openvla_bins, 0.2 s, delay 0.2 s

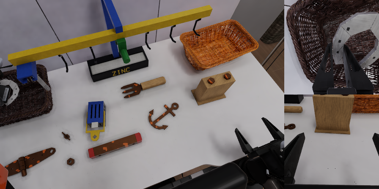R 345 100 561, -34 -80 49, 94 -31 15, 97. L -484 -8 579, -47 2 88, 86 20 46, 14. Camera 655, 0 -46 -89

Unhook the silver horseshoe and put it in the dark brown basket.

128 128 128 128 128 128 255 126 134 145 126 129 128 0
